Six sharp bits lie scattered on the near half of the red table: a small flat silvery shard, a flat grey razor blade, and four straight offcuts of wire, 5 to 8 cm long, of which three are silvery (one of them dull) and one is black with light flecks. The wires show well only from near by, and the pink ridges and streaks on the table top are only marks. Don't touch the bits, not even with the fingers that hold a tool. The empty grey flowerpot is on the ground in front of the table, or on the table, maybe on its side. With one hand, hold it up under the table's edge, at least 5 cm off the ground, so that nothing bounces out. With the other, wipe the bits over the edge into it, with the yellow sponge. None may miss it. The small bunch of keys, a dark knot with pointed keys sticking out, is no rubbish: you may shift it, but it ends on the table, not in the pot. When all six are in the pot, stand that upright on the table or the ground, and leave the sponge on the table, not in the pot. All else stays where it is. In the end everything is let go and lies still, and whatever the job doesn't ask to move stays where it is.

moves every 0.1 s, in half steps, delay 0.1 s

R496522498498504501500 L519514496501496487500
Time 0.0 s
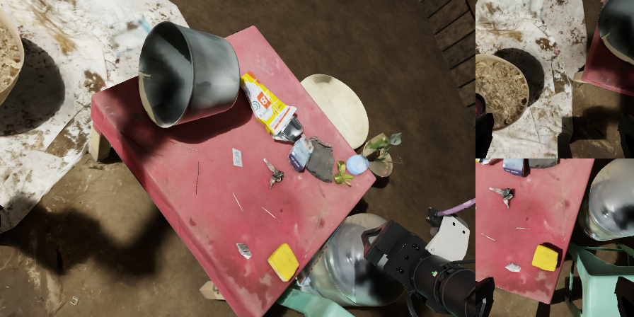C558 R613602263527589538585497447090 L464601356526589538585498447089

R492544496497506502500 L540530492501494473500
R487566492496510505500 L560542488501490458500
R484566494498512501500 L577532488504488446500
R485562496500514500500 L587522496509486438500
R489562498502516499500 L592516503509484436500
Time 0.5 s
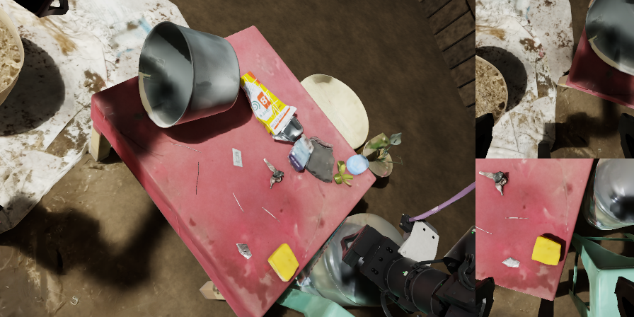C558 R610616261524592532582498444090 L472613352539584538586482452089

R492564498502518499500 L594512506511484434500
R492566498500518500500 L595506508510482433500
R492564498500518500500 L595500505511482432500
R493562500500520500500 L597492504511482432500
R492564498500520500500 L597484504513482430472
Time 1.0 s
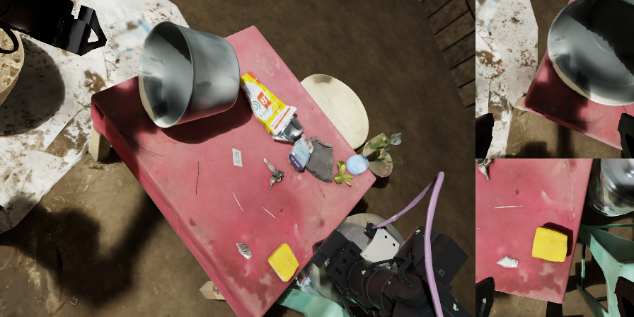C558 R607631260523594526578498437090 L486624350558570542581458459089

R492566498500520500500 L595480505513480430472
R494566499500520500500 L592474507511478432485
R496566501500522500500 L591466508513476430500
R498568504500522500500 L592460510511476432500
R499570503498522501500 L587460511511474434500
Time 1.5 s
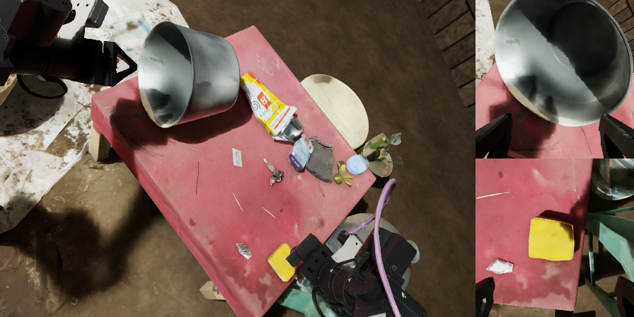C558 R604646259523595521571498430090 L504631344574548547566434463062

R502550503497516499500 L560452517512478446500
R506538505499514498500 L551444521511478449500
R507530507501512497500 L545444520510480452500
R504534502497512499500 L545458513509484457500
R501530497496510501500 L536468507507488464500
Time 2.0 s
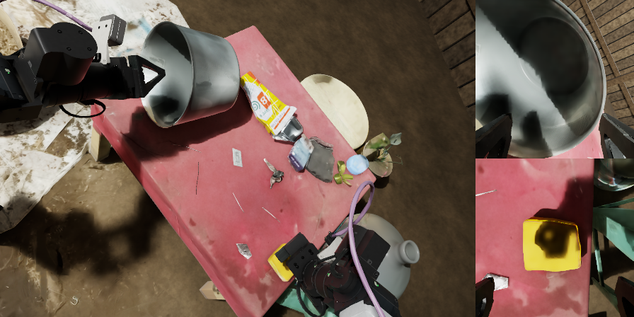C558 R603655260523596517565498424090 L516631344579528555552421467062

R501518497497506499500 L527464511507488468500
R501510497 L522462511507490471500
R499506496 L522468507506492474500
R498506494 L519472506504492478500
R497506492 L519474506504494481500
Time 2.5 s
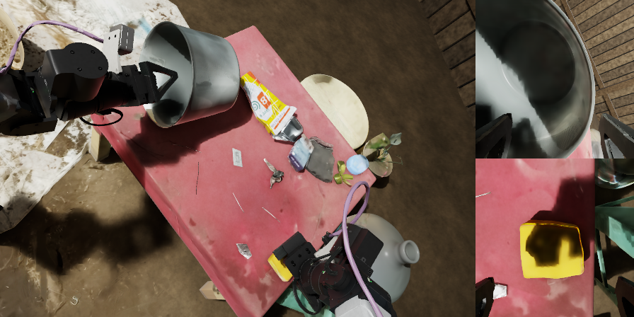C558 R604658260524596517563498422090 L522631345579518559543416468062

R497506492 L519474506504494481500
R497506492 L521474505505494482500
R497504495 L516472506504496485500
R497504495 L512468507504496485500
R498502497 L508466509505496487500
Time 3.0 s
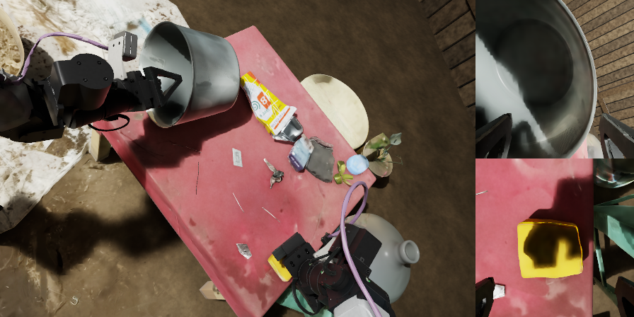C558 R604658260524596516562497422090 L524631344579514560540414468062

L507470507504498488500
L509474506503498491500
L509476506503498491500
L508480504503498493500
L504488502
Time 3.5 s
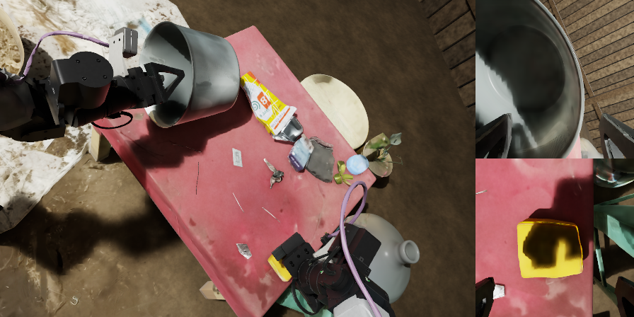C558 R604658260525596516562497422090 L525629345578510561537413467062

L502496499
hold
hold
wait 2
R502518506 L517494508
R505538514 L535490515
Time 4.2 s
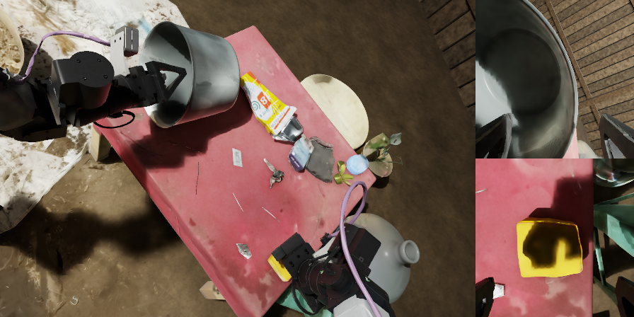C558 R603659259524596515562497422090 L526627346578508562535413467062

R509552516 L548492520
R513550523 L548504518
R515528526509498496500 L530516511496500508500
R518518526511498495500 L526520509496500508500
R517516525511498495500 L522520511496500508500
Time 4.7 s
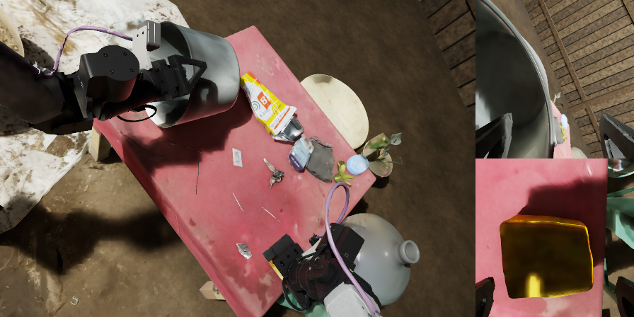C558 R603668260522597512562495422090 L534624349578505562533412466062

R514520520508498497500 L525520512497500507500
R511516516505498497500 L520520508497500507500
R510506515505498497500 L515520507497500507500
R509500513508498497500 L515518507496500505500
R507498510505498497500 L515516507
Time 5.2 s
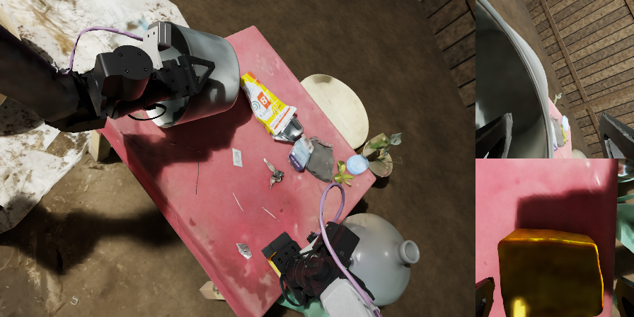C558 R605671262523596513562496422090 L538624351578506562534412466062

R506498508 L515518507497500507500
R505498507 L515518507497500507500
R505498507 L511518505497500507500
R503498505 L506520501497500507500
R502500503502498499492 L500520500497500507492
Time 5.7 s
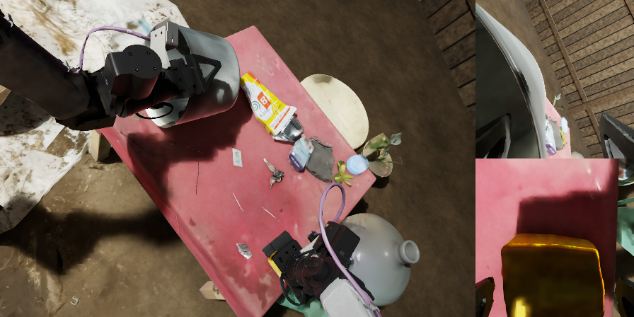C558 R605671263524596515562496422090 L541624352578506562533412466062

R501500502503498501492 L500518500497500507492
R500500500501500502484 L500518500497500507484
R499500498501500502484 L500518500497500507484
R498500501501500502484 L500516500499500506484
R498500501500500500484 L500512500498500504484
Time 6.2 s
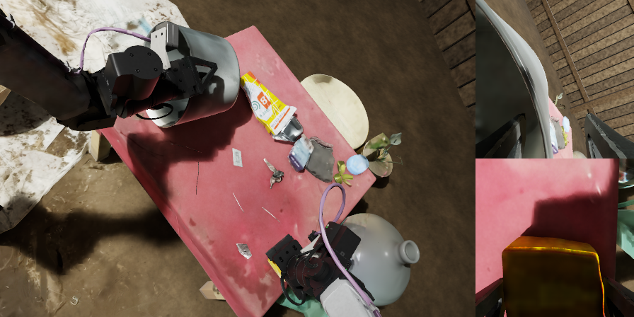C558 R606671263524596515563497422065 L541626352578508562535412467037

R498500501500500500484 L500506500499500503484
R498500501500500500484 L500502500500500500484
R498500501500500500484 L500498500500500500485
R498500501500500500492 L500498500500500500488
R500500500500500500492 L500498500502500499491
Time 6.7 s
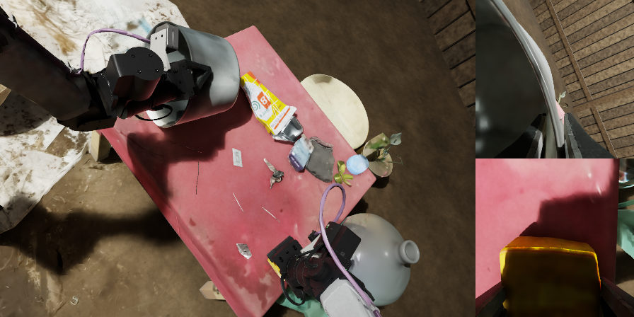C558 R606671263524596515563497422061 L541627352578509562536412468006

R500500500500500500492 L500498500502500499494
L497500499500500500495
L499500498500500500495
L499500498500500500495
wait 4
R500476500 L494482485507504510495
R500452500 L490462471515506521495
R497430517 L482448449520510532495
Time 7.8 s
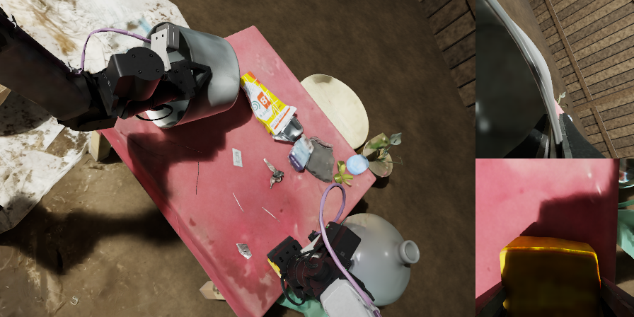C558 R605671262523596514563496422061 L541626351578511561539414466005

R498414536 L475436439523512537495
R491434557 L469442434523514540495
R484460565 L465458432521516544495
R480486567 L466476429519516545495
R484498569494504502490 L466482426516518545495
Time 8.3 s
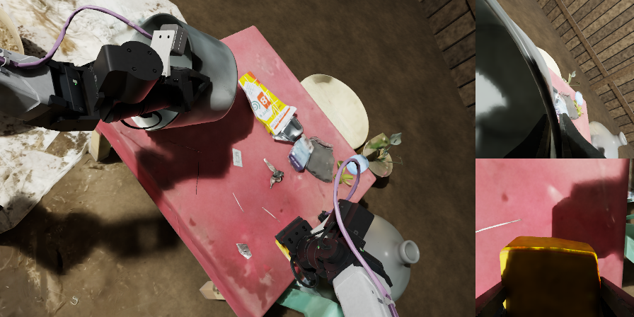C558 R604660273524595519565499424061 L538617337581521554550427453005

R489494573497506499490 L466486426515518543495
R494490579499506496490 L465486427513520540495
R492488581499506496490 L463490428512520535495
R491490582499504496490 L463494428509520535495
R491492579498504497490 L463498428508520533495
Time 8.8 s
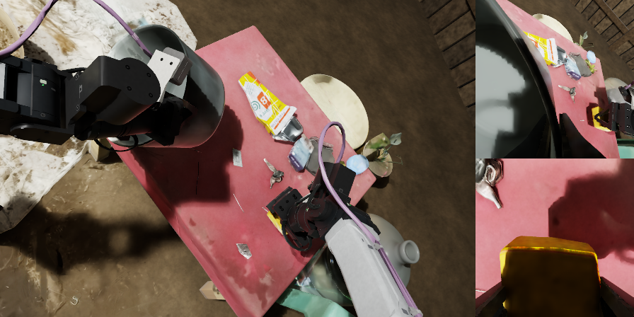C558 R600660289522596517566498425061 L532618320581540542558444441005

R491492579498504497490 L465498427507520532495
R490492577498506497490 L463498428506520530495
R489494576498504497490 L462500431506520530495
R489496576498504497490 L462502434506520527495
R489500576496504498490 L462504434506520527495
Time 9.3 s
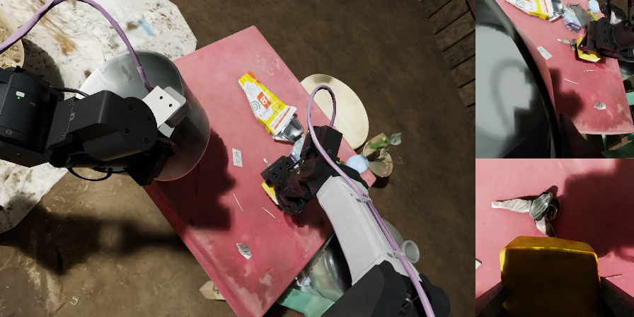C558 R597660307522596519567499426061 L527622302577557528558458430005

R489504576495504496490 L461506437506520527495
R488506574495504496490 L464506437506518527495
R487510570495504496490 L465510439506518527495
R487512570495502496490 L465518439508518529495
R489516568495502496490 L463526443509516530495
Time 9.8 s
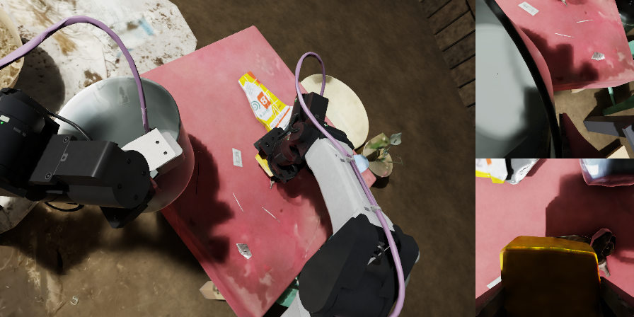C558 R594661324522596519567500426061 L521626285569571516550470419005

R487518570495502496490 L463530443510516529495
R489518561493502497490 L467532445512518528495
R488518554492502496490 L469536448515518529495
R494512526492504496490 L474540452516518528495
R498508504492504496490 L478544454517518525495
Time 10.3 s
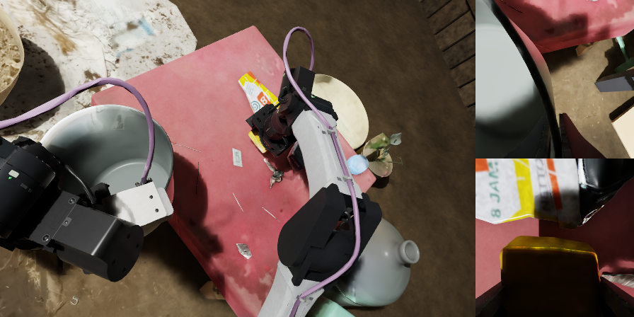C558 R591665341521595521568500427061 L514637269554584509538486409005

R501504487492504496490 L482548459519518524495
R504502492495504496490 L484552462519520521495
R505500497497504495490 L491556465518520519495
R505500497497502495490 L493558466519520516495
R504500499 L497562468516520513495
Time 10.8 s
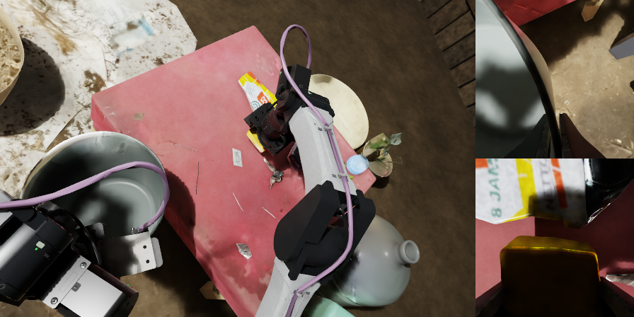C558 R590665340522596518567498426061 L511649260542590511527499404005

L500564468515520511495
L501568473513518508495
R499504498 L499574477513516508495
L495580482511516509495
L494582485511514509495
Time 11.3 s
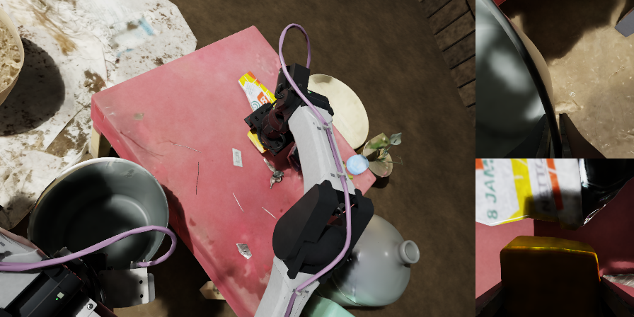C558 R591665340524596517567496426061 L510664252536593512515507401005

L494584487510512508495
L491584487507512507495
L488584489506512505495
L487584492503510505495
L488586493502508503495
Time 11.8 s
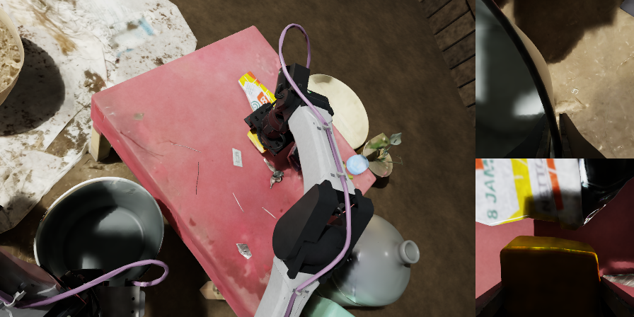C558 R591665340524596517567496426061 L509683248532594513506512401005

L487586495501508502495
L486588500499508503495
L484586501499510503495
L487586506497510502495
L488584511497512502495
